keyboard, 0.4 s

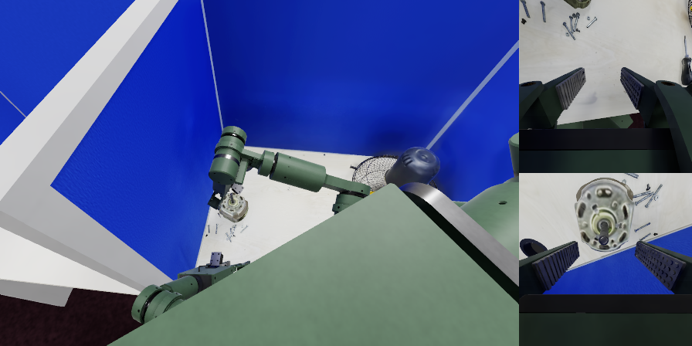R -114 739 414, -17 98 11, -49 1 -87, 82. L -60 748 192, 35 85 40, 94 -34 -9, 56. Base. Head -30 55. Camera 828, 0 82 57, 100 -1 0

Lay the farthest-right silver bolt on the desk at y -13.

R> d16 r52 s45 e5 x38
